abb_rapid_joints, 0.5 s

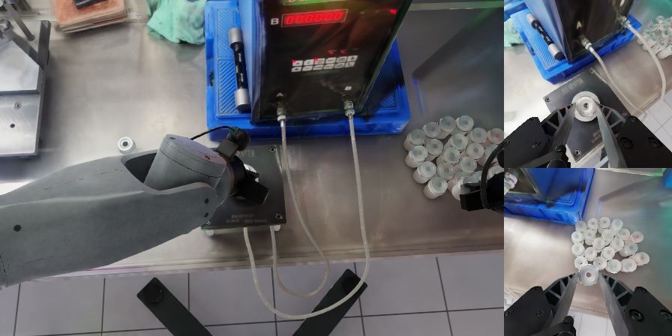R joints 92 -20 -110 -110 107 40 -2, 414 -386 116, 45 10 -89, 19 -98 -1, 29. L joints 142 59 -141 -112 -148 29 32, 438 18 152, 39 -25 -89, -53 -85 1, 30. Camera 173 7 879, 35 -1 -94, -4 -100 0
T_ROB_R: MoveAbsJ [92.3,-19.9,-109.9,-110.1,107.3,39.9,-2.3], vmax, fine, tool0;
T_ROB_R: g_MoveTo 29.5;
T_ROB_L: MoveAbsJ [142.3,59.1,-141.0,-111.6,-147.8,29.3,32.1], vmax, fine, tool0;
T_ROB_L: g_MoveTo 29.5;

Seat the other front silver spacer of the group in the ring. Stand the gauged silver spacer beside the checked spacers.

T_ROB_R: MoveAbsJ [93.5,-27.9,-103.8,-112.4,113.1,43.5,0.2], vmax, fine, tool0;
T_ROB_R: g_MoveTo 15.7;
T_ROB_L: MoveAbsJ [139.7,57.4,-141.6,-111.2,-148.4,31.9,31.8], vmax, fine, tool0;
T_ROB_L: g_MoveTo 16.4;
